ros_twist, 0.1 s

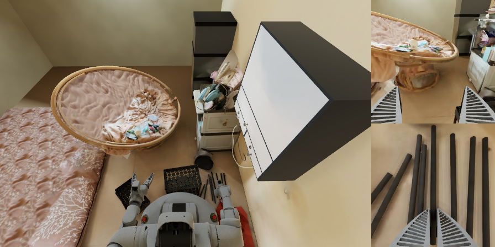R 436 -349 23, 28 3 -96, 11 -99 0, 11. L 402 253 551, 92 0 -39, 0 -100 0, 119. Camera -63 -28 1652, 65 -1 -76, -1 -100 1

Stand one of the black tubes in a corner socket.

right_twist: {linear: {x: -0.003, y: 0.000, z: 0.004}, angular: {x: 0.00, y: 0.02, z: 0.01}}
right_gripper: {position: 0.000}
left_twist: {linear: {x: 0.000, y: 0.000, z: 0.000}, angular: {x: 0.00, y: 0.00, z: 0.00}}
left_gripper: {position: 0.119}
